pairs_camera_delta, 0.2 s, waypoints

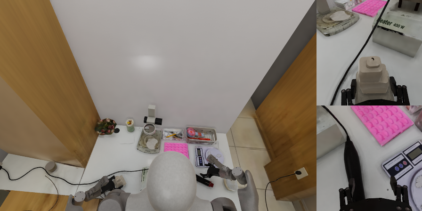R 321 446 1098, -56 19 81, 57 -62 54, 71. L -271 524 1083, 72 -7 69, 57 63 -53, 66. Camera 1223, 2 -66 -75

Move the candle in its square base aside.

R: position x=-17 y=+35 z=+1 rotation rx=-2.5 ry=-2.1 rz=-7.3 | L: position x=-2 y=+18 z=+11 rotation rx=-0.4 ry=-0.3 rz=-0.3 grip=-14
